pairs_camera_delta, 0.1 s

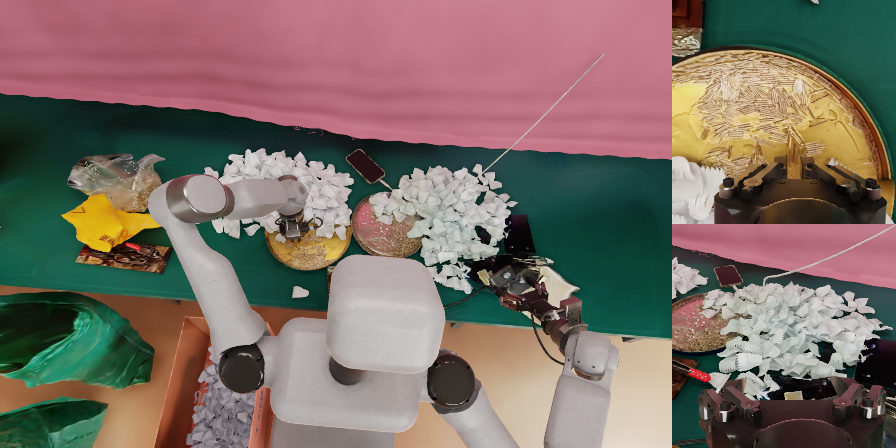R 486 159 1120, -26 -42 87, 95 -27 15, 88. L -136 60 1345, -3 46 89, -99 12 -9, 11. Camera 1236, 2 -46 -89

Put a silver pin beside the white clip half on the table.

L: position x=-1 y=+3 z=+2 rotation rx=-0.2 ry=-0.1 rz=+0.0 grip=-1
